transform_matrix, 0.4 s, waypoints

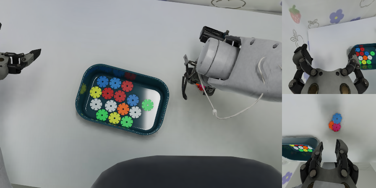R 409 -117 88, 7 6 -100, -27 -96 -8, 41. L 458 347 219, 79 -21 -57, -27 -96 -2, 121. Camera 187 30 1020, 19 1 -98, 5 -100 0
right matrix: 0.959 -0.273 0.070 0.409 -0.278 -0.959 0.060 -0.117 0.050 -0.077 -0.996 0.088; gripper: 0.041
left matrix: 0.549 -0.271 0.791 0.458 -0.172 -0.962 -0.210 0.347 0.818 -0.021 -0.575 0.219; gripper: 0.121

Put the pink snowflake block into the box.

right matrix: 0.935 -0.340 0.101 0.424 -0.347 -0.936 0.064 -0.150 0.073 -0.095 -0.993 0.033; gripper: 0.040
